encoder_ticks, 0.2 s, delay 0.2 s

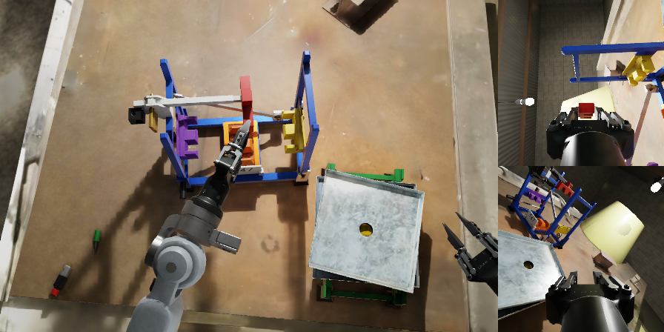R joints -91 -29 -14 120 21 37 45, 388 -331 223, 82 49 -30, 55 -53 64, 31. L joints -98 78 159 -123 81 -3 18, 531 91 278, 94 -35 -1, 0 2 -100, 32. Camera 156 56 1149, 32 3 -95, 8 -100 0
1008,1715,1889,3412,2285,2468,2560,31,933,2931,3856,648,2967,2017,2253,32

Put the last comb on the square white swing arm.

1008,1715,1889,3412,2285,2468,2560,31,943,2918,3833,643,2949,2006,2247,0
